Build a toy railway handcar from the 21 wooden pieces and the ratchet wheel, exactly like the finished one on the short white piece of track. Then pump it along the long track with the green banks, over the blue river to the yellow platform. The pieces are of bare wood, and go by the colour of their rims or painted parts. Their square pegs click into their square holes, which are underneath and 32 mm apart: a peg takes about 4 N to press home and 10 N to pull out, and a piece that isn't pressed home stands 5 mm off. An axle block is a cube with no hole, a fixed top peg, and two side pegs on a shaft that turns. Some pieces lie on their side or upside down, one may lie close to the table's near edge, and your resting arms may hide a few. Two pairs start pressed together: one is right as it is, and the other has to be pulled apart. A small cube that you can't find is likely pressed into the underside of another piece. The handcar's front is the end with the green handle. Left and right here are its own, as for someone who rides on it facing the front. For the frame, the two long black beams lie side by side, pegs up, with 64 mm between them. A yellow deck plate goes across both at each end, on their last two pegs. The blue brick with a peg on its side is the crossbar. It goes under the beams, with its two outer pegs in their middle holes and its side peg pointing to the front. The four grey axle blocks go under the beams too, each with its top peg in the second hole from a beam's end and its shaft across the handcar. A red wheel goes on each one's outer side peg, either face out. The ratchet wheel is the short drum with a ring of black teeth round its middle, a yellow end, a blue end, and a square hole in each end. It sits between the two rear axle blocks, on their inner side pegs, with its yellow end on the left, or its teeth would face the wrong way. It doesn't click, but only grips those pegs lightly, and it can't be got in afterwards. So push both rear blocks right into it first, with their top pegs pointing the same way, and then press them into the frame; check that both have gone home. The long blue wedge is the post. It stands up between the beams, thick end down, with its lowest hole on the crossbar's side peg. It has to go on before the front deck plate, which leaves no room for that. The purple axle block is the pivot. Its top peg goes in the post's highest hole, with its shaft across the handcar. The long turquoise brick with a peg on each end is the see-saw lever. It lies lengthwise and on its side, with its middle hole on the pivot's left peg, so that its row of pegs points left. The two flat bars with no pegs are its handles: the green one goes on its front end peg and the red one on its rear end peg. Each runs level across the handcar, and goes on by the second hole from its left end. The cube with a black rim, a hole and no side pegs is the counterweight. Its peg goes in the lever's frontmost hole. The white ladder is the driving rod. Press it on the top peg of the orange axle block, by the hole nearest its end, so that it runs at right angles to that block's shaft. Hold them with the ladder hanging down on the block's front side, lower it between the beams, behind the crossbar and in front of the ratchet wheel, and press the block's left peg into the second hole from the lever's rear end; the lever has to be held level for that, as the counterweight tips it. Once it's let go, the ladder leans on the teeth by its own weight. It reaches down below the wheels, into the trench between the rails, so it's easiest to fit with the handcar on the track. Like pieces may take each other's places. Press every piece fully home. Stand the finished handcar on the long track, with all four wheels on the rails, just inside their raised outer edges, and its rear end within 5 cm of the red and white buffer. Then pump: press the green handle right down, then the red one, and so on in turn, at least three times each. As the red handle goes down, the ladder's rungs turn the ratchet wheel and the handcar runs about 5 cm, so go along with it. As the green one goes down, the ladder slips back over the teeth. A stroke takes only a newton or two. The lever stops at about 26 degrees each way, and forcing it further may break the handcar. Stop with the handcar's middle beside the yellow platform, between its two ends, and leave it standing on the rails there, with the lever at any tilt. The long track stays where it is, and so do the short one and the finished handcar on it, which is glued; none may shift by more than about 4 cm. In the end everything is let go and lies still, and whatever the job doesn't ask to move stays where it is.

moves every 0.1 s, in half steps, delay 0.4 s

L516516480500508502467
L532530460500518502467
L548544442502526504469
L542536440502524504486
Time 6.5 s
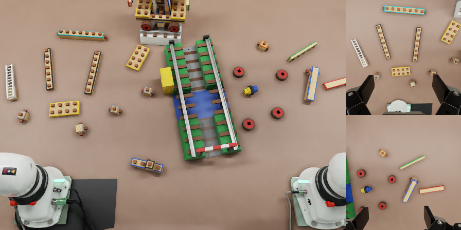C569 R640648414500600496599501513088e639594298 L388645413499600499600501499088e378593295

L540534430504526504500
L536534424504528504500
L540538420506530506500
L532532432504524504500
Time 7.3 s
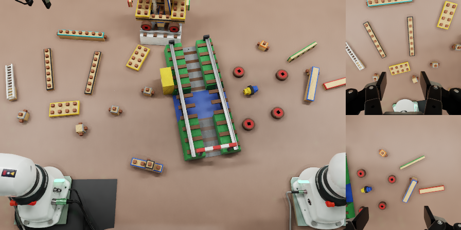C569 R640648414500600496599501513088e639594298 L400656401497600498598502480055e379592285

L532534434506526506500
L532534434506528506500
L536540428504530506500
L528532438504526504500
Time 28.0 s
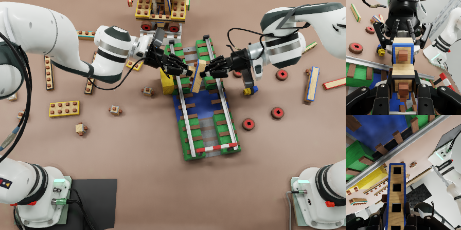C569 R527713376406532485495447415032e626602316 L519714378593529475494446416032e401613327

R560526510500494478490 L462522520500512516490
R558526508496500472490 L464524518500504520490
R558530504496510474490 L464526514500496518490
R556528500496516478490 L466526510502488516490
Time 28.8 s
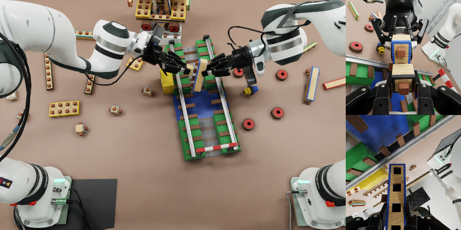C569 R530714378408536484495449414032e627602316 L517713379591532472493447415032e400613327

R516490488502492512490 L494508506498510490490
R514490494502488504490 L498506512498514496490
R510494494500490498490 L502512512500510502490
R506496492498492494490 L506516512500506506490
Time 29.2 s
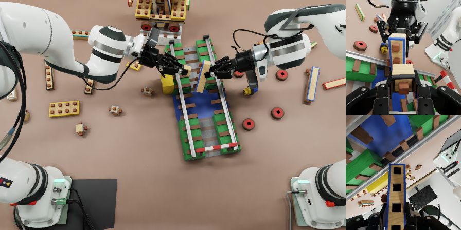C569 R532717378407535489490448415032e627602315 L515713378592530477496447415032e399611325

R504496492498494494490 L508516512498504506490
R506498492496496494490 L508518512498504506490
R506498490496496494490 L508518512498504506490
R506498490496496494490 L508518512498504506490
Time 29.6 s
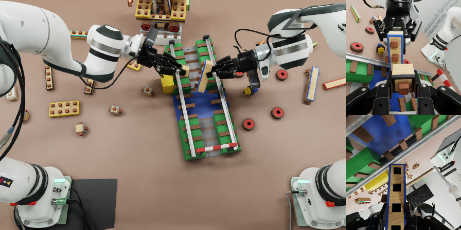C569 R534715378406533488493449414032e628602315 L513712378592528475492448415032e398611326

R506498490496496494490 L508516512498504504490
R504496492498496496490 L508516514
R504494496 L508516512
R502494498 L506516508
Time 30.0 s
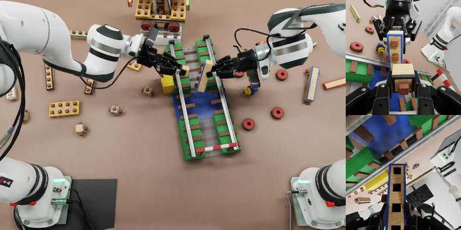C569 R534715378407533487494449414032e628602315 L513712377592529474492448415032e398611326

R502494498 L504512504
R502496498 L502506502
hold
R502502496 L498494498
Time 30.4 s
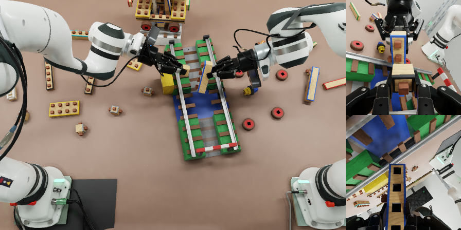C569 R534716377407535485494448415032e628602315 L514713379591530473492447416032e399612327

R502502496 L496492498
R502502496 L496494496
R502502496 L496494496
R502502496 L496494496
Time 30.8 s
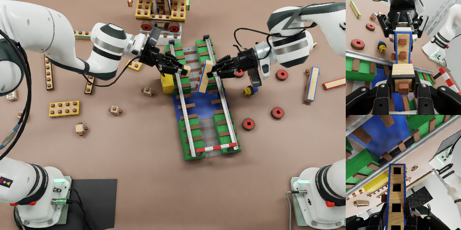C569 R534715377407535485494448415032e628601315 L515715379591530472492446416032e399614329

R502502496 L496494496
L496494496
L496494496
L496494496
L496496496
L496498494
L496500494
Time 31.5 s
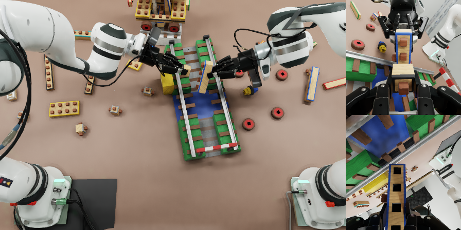C569 R534715376408535485494448415032e628601315 L515715380591530472492447416032e399614329

L496502494
L498500496
hold
hold
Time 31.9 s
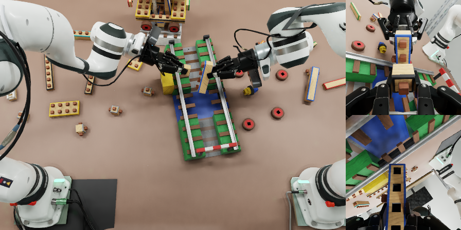C569 R534715376408535485494448415032e628601315 L515714380591530473492447416032e399613328

hold
hold
hold
L480508512506500508490
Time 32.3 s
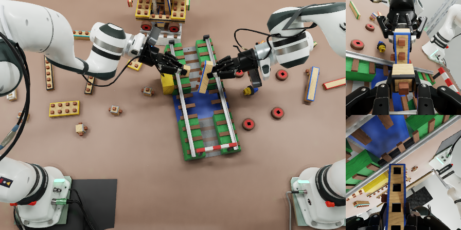C569 R534715376408535485494448415032e628601315 L514714379591530472492447416032e399613328

L460514524510502516490
L426530542520504532490
L404540556526506546490
L382548568532508558490
L372552574536510566490
L364556578538512570490
L362558580540514572490
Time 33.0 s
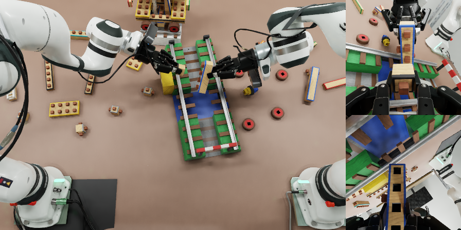C569 R534715376408535485494448415032e628601314 L507717382587540472494451413032e398612327

L362562582538518572490
L364564584536520572490
L366564588532522572490
L370564592530522572490
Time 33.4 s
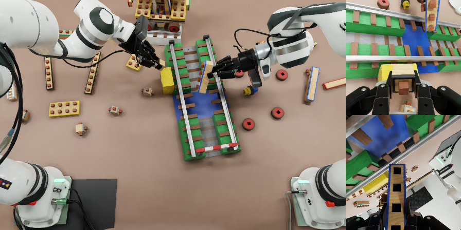C569 R534715376408535485494448415032e628601314 L486726393566571476501468405032e397608323

L376566596528524570490
L382572600526524570490
L394574596522522566490
L404574592518522562490
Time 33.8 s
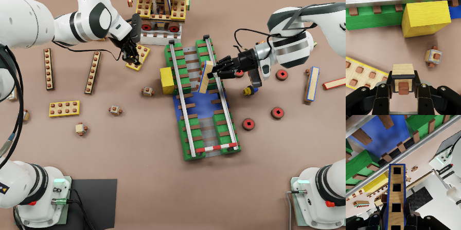C569 R534715376408535485494448415032e628601314 L461734403530594485499485401032e399607321

L434574574512516548490
L458574560508512536490
L486570544504508520490
L500566534502506512490
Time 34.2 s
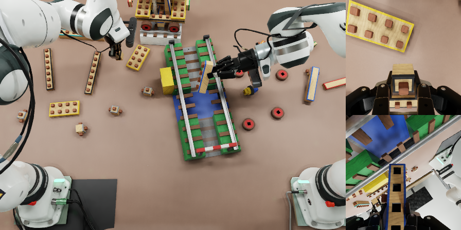C569 R534715376408535485494448415032e628601314 L439740414493600497490496401032e403610323

L508550528502504506490
L512536528504502504490
L514524528
L514518526
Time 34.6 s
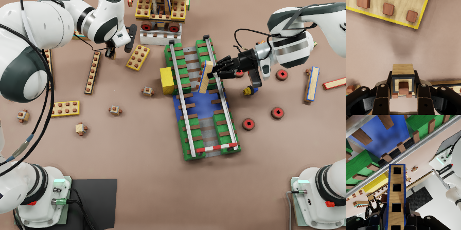C569 R534715376408535485494448415032e628601314 L431749419476597501485497401032e409616327

L514518526
L512520524
L512520520
L510518514
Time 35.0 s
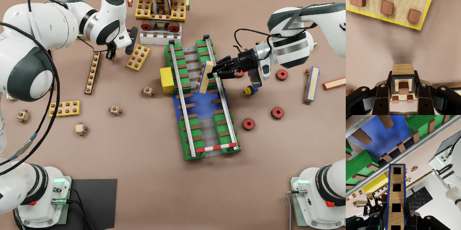C569 R534715376408535485494448415032e628601314 L430752420475597500485497401032e410619328

L506512508
L504504504
hold
L498492498
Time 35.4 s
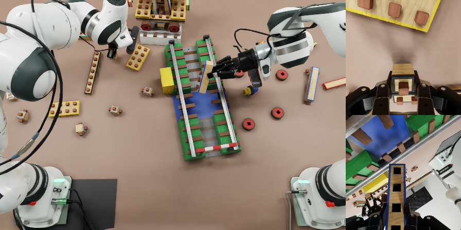C569 R534715376408535485494448415032e628601314 L431753422475597502485498401032e411620329

L498492496
L496494494
L496494494
L496494494
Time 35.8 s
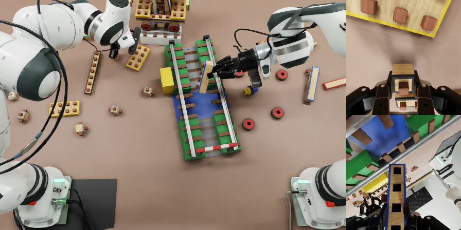C569 R534715376408535485494448415032e628601314 L432755423474597503484499401032e412622330

L496494494
L496494494
L496494494
L496496494
L496498492
L496500492
L498500492
L498500494
hold
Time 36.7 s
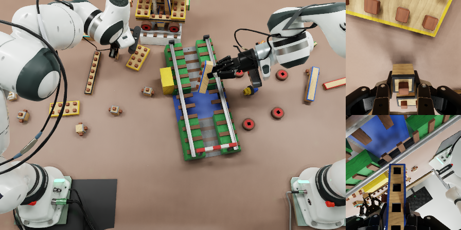C569 R534715376408535485494448415032e628601314 L432754424474597503484499401032e412622330

hold
hold
hold
hold
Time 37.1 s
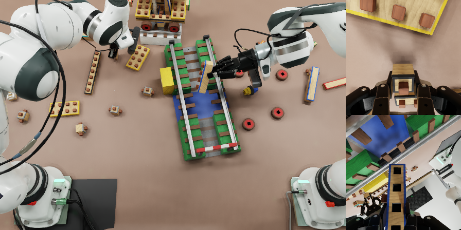C569 R534715376407535485494448415032e628601314 L432754423474597503484498401032e412621330

L502504500
L502508500500502498490
L502514500
L502518500
L504518502
L504520506
L506522508
L506522510
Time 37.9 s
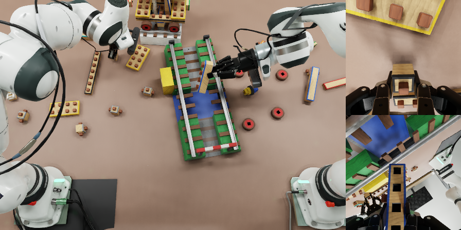C569 R534715376407535485494448415032e628601314 L431754422474597502484498401032e411621330

L506522510
L504520512
L504520512
L504518514
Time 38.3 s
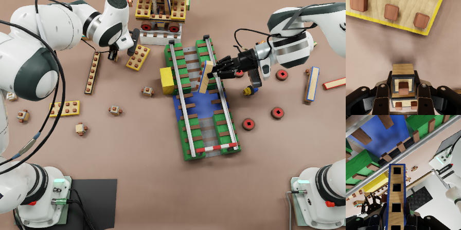C569 R534715376407535485494448415032e628601314 L431755421474597502484497401032e411621330

L506518514
L504518512
L504514510
L504508508
L504508508
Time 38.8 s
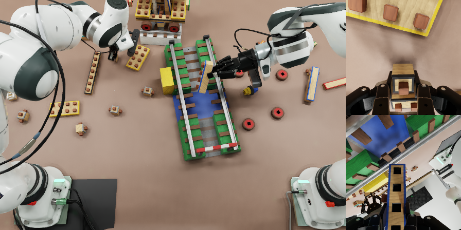C569 R534715376407535485494448415032e628601314 L431756421475597502484498401032e411621330

L504508508
L504508508
L504508508
L502508508
L502508508
L502508508
L502508508
L502508508
L502506504
L502502502
L502502502500500500517
L502502502500500500517
L502502502500500500517
L502502500500500500510
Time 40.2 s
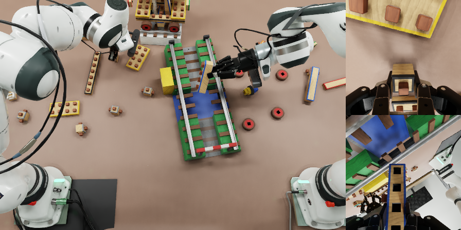C569 R534715376407535485494448415032e628601314 L432757422475597503484498401032e411622331

L500496500
L500490500
L500488500
L498490498
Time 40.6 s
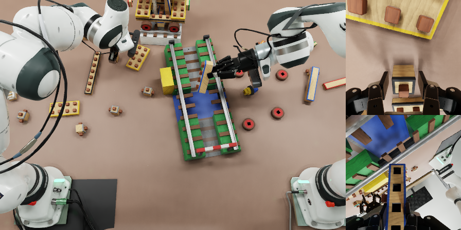C569 R534715376407535485494448415032e628601314 L432758422475597503484499401049e412622331

L498492496
L496494494
L498494492
L502476492
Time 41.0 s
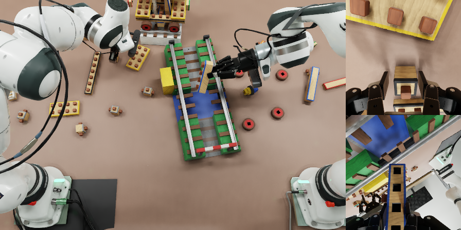C569 R534715376407535485494448415032e628601314 L432758423475597503483499401048e412623331

L506460490
L516440488500492498500
L524426486502486498500
L538434480508460492500
L550448472512436486500
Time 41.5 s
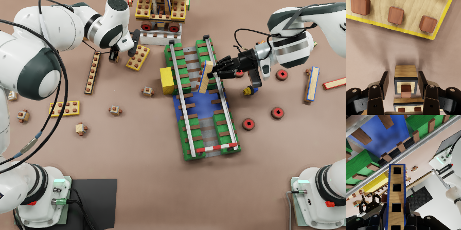C569 R534715376407535485494448415032e628601314 L432757423475597503484499401048e412622331

L558472466514418482500
L558488460514410480500
L554498456512406478520
L550498458510402478520
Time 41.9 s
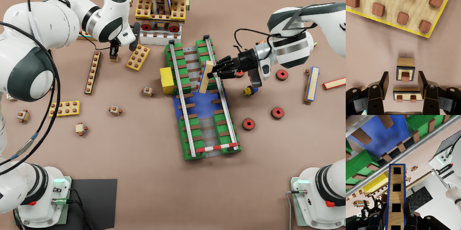C569 R534715376407535485494448415032e628601314 L435748422477597503495501400048e410618328

L546496462510404478519
L544492464508406480505
L540492468506414482500
L538494468506420484500
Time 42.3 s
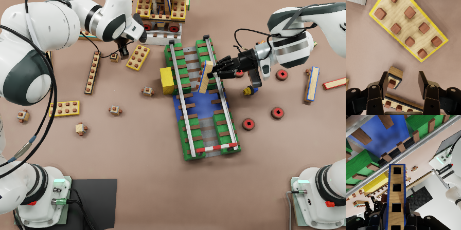C569 R534715376407535485494448415032e628601314 L444745418485599501539506408056e411616325

L530506474504434486500
L524518476504446488500
L512530482502464492500
L504538488502478494500
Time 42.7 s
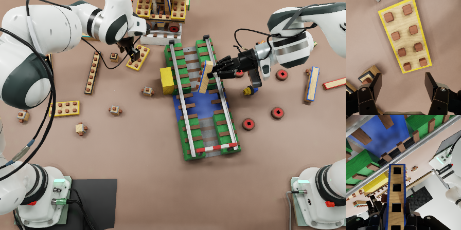C569 R534715376407535485494448415032e628601314 L451745415494600499576504435068e412615323

L500532494502488496500
L502526500502492498500
L504520502504494498500
L504516502504494498500
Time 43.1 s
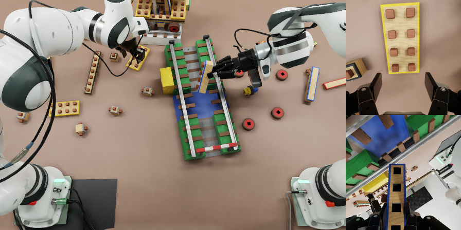C569 R534715376407535485494448415032e628601314 L455747412499600498589500455068e413615322

L504514502504494498500
L504514502502494498500
L502512500
L500510500
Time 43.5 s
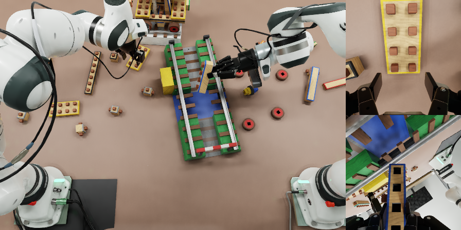C569 R534715376407535485494448415032e628601314 L454749411499600498590500457068e413615323

L500504502
hold
hold
hold
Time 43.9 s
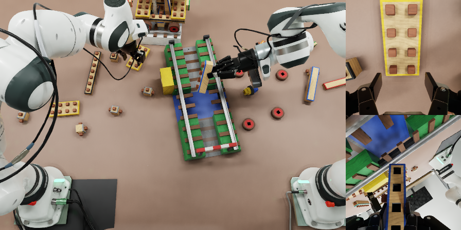C569 R534715376407535485494448415032e628601314 L455750411500600499591499459068e414616323

hold
hold
hold
L502506500
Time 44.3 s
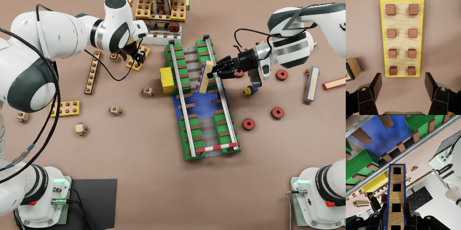C569 R534715376407535485494448415032e628601314 L455751411500600499591500459068e414616323

L502514500
L502520500
L502522500
L502524502
L502526500
L504522502
L504520500
L506518500
L506516500
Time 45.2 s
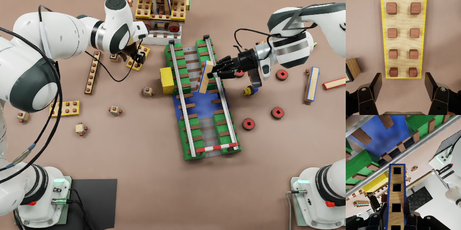C569 R534715376407535485494448415032e628601314 L455753411500600499592500460068e415617323

L506514500
L506512502
L506510502
L506508502
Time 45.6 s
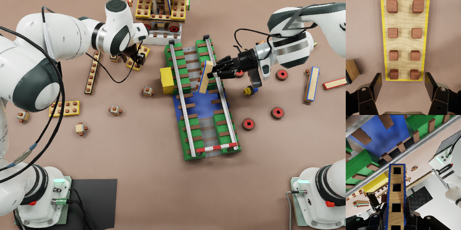C569 R534715376407535485494448415032e628601314 L454755411499600499592501460068e416618324

L506508502
L506508502
L506508502
L504506502
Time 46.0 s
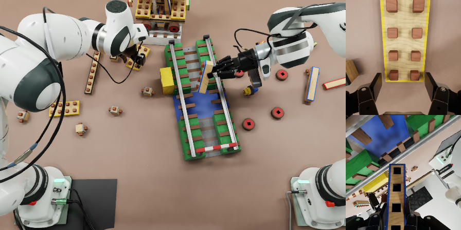C569 R534715376407535485494448415032e628601314 L454755411499600500592501460068e416618324

L502504504
L500500506
L500498504
hold
hold
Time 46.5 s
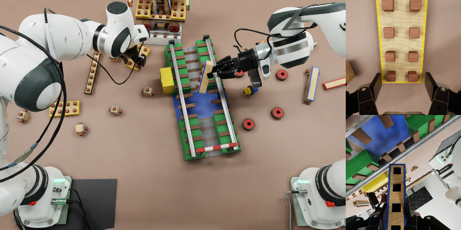C569 R534715376407535485494448415032e628601314 L455757411500600499592500460068e416619324

hold
hold
L500500498500500500460
L500500498500500500460
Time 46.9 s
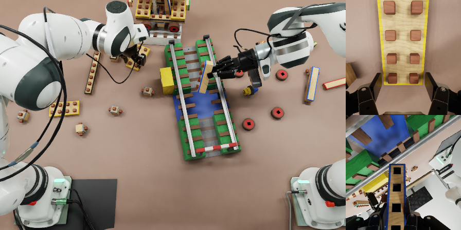C569 R534715376407535485494448415032e628601314 L455756412500600499591500459068e416619325

L498500498500500500460
L498500498500500500460
L498502498500500500460
L498500498500500500460
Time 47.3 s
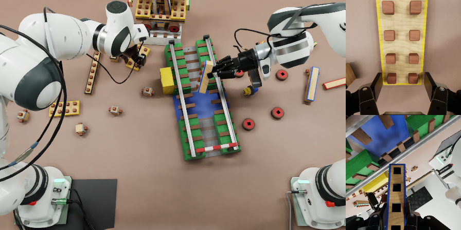C569 R534715376407535485494448415032e628601314 L455756412500600499591500459058e416619325

L498500498500500500460
hold
hold
hold
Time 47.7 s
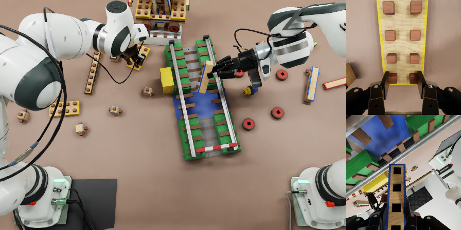C569 R534715376407535485494448415032e628601314 L455756412500600499591500459046e416619325

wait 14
L500484498
L500466498
L496442496500504500490
L492420494500506500490
L454416472500534500490
L416422448500560502490
L380440426500582502490
L362452414500592502490
L360458412502596500490
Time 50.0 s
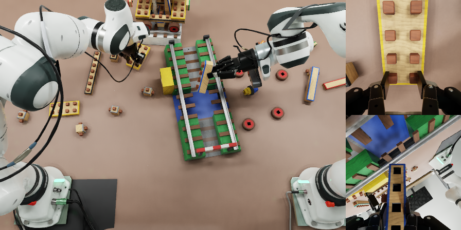C569 R534715376407535485494448415032e628601314 L455753412501600500590499457045e414617323

L366462410504598498490
L374462414504596498490
L380462418506596498490
L392462426506588500490
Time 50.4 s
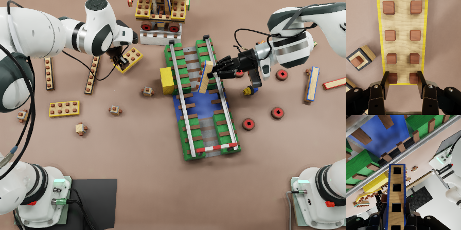C569 R534715376407535485494448415032e628601314 L439747403500600498566498425045e404608318

L402462434506580500490
L432478454506558500490
L456494472506540500490
L480506490506524500490
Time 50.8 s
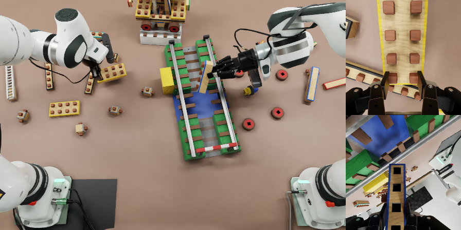C569 R534715376407535485494448415032e628601314 L419746391501600497523497403045e392600310

L494516504504514502490
L502508512504508502490
L504502516
L504500520
